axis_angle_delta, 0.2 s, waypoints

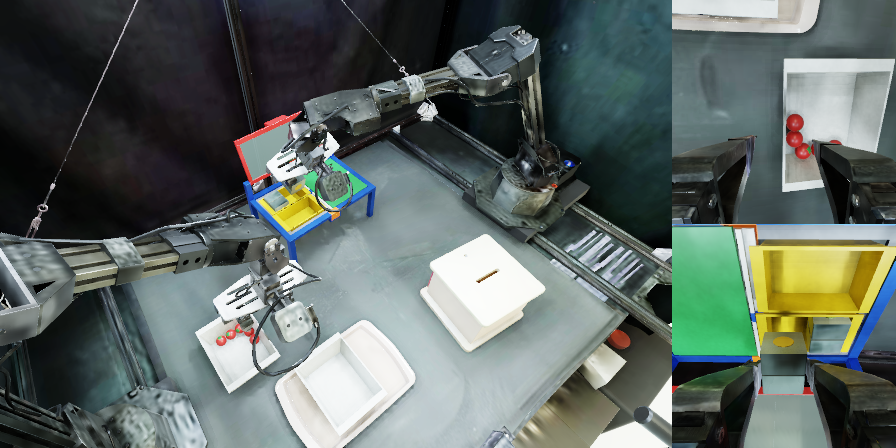R 285 -7 149, 40 2 -92, -8 100 -1, 37. L 72 203 83, 0 17 -98, -5 98 17, 45. Camera -246 265 681, 53 -38 -76, -59 -81 0

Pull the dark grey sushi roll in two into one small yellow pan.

right position: -0.1 0.2 0.0; rotation: 0.60 -0.41 0.69 0.5; gripper: 0.0
left position: 0.0 0.3 -1.9; rotation: -0.76 -0.63 0.17 0.8; gripper: 2.4
